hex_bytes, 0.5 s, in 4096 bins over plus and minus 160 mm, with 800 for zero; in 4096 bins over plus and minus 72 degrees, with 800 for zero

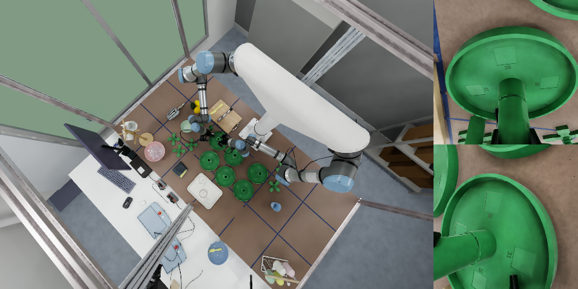R -30 1484 351, 54 84 -8, -83 54 11, 0. L 23 1412 301, -59 74 31, -47 -1 -88, 41. Camera 1503, 0 98 17, 100 0 0

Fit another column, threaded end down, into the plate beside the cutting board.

800800800800800800FF07EC8027FF800800800EB7
